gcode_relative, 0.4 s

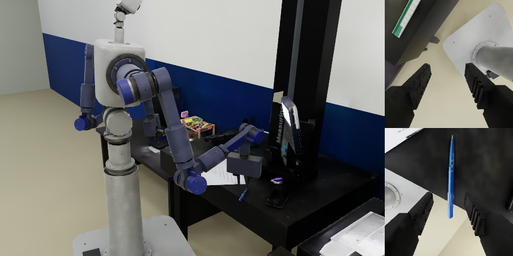R 466 -291 61, 10 11 -99, 70 -71 -1, 36. L 208 237 102, 12 -8 -99, -57 -82 0, 38. Base. Camera -280 -1500 845, 36 87 -34, 93 -38 0

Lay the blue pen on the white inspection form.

T1 G91 G1 X5.3 Y0.3 Z-14.0 A0.2 B-0.6 C-0.7 S34.4
T2 G91 G1 X0.0 Y0.0 Z0.0 A0.0 B0.0 C0.0 S37.9
